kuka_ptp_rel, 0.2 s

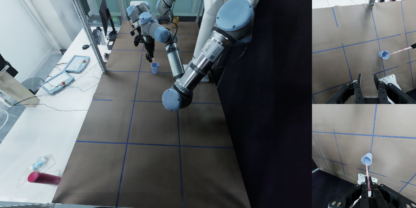R joints 51 -34 87 -123 153 34, 485 -58 294, -46 27 -85, 3 -95 -31, 8. L joints -57 -126 -124 -55 -135 -33, 444 244 363, -5 -14 -99, -24 -96 15, 44. Camera 373 1119 1013, 2 -57 -82, -100 -3 -1

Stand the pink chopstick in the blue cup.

R: PTP_REL {A1 -0.61, A2 -0.54, A3 -0.62, A4 2.26, A5 -0.23, A6 1.25}
R: GRIP(0.1)
L: GRIP(44.7)
